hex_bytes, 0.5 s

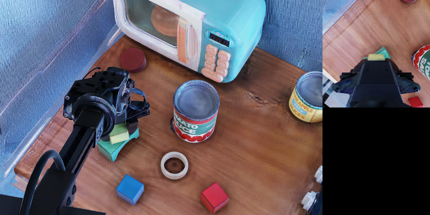R -66 727 330, -3 99 10, 95 -1 31, 28. Camera 781, 0 89 45, 100 0 0

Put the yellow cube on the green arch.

7FC7F880A80D7FD80D2FF
